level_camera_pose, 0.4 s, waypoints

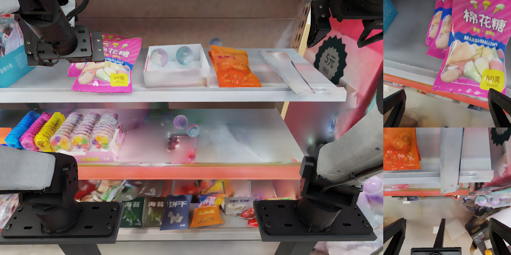R 285 128 460, 0 85 53, 100 0 0, 98. L -271 191 518, -22 67 71, 96 3 27, 97. Camera 598, 0 60 80, 100 -1 0
R571532365500585553600500500098 L432548379478567571596503527097

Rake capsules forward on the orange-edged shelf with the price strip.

R571547372500578562600501499086 L425540372474571565593499537098
